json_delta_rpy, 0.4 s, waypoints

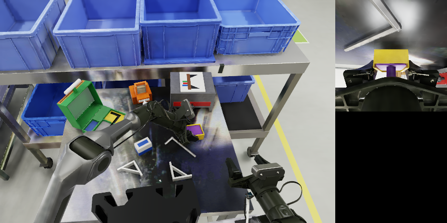R 183 -288 119, 97 7 -24, -4 99 12, 85. L 374 -172 36, 4 -72 -69, 100 7 -2, 56. Camera -116 -6 739, 65 -9 -76, -14 -99 0

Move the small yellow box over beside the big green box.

{"left": {"position": {"x": 23.4, "y": 131.4, "z": 33.7}, "rotation": {"roll": 6.7, "pitch": -3.9, "yaw": 28.0}, "grip": 0.18}}
